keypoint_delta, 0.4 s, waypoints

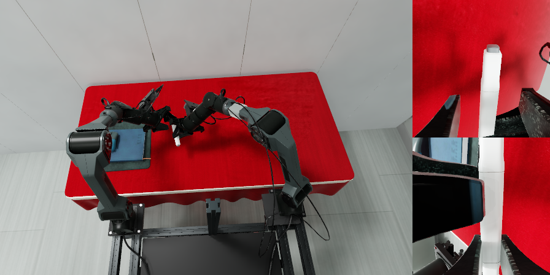R -136 875 468, -66 72 -20, 70 69 17, 16. L -167 865 518, 67 72 18, 70 -69 18, 56. Camera 992, -2 89 46, 100 2 0

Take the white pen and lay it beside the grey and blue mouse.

R500500500505505501495495499 L511515500473527492530471507
